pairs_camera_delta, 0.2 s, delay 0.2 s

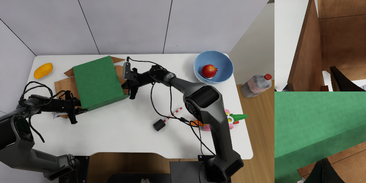R -70 -24 872, -72 23 66, 7 -91 40, 0. L -262 80 825, 59 14 80, -35 -84 41, 31. Camera 862, -4 -41 -91

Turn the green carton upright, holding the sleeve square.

R: position x=+39 y=-21 z=-7 rotation rx=-0.1 ry=+0.3 rz=+0.1 | L: position x=-2 y=-3 z=+1 rotation rx=+0.2 ry=-0.2 rz=+0.3 grip=-31
